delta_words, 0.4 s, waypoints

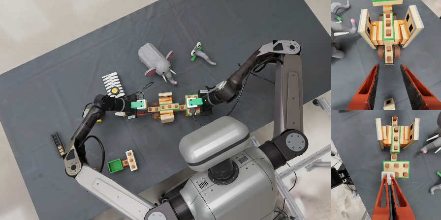R 143 1097 244, -36 93 -3, -9 -1 100, 5. L -110 1179 256, 63 78 6, 5 4 -100, 44. Camera 1281, 0 98 21, 100 0 0

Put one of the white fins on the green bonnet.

R right 1 down 7 tipaway 0 close 5 L down 1 tipaway 0 open 2
